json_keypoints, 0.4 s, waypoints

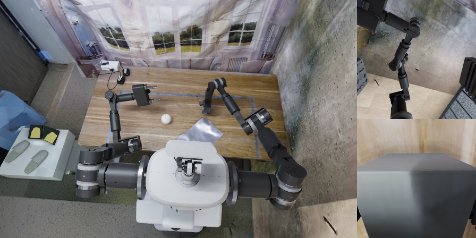R 622 -129 31, 0 1 -100, 100 -7 0, 68. L 583 214 258, 12 -98 18, 43 21 88, 80. Camera -172 26 1388, 45 3 -89, 7 -100 0
{"right": {"points": [621.3, -129.5, 150.9, 577.5, -125.5, 30.8, 665.6, -131.8, 31.0]}, "left": {"points": [569.0, 331.5, 236.5, 604.6, 224.9, 301.7, 561.3, 203.7, 214.1]}}

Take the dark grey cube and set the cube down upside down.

{"right": {"points": [621.1, -129.6, 156.5, 577.6, -125.6, 36.4, 665.1, -131.7, 36.6]}, "left": {"points": [569.1, 331.5, 236.5, 604.8, 225.0, 301.9, 561.4, 203.6, 214.4]}}
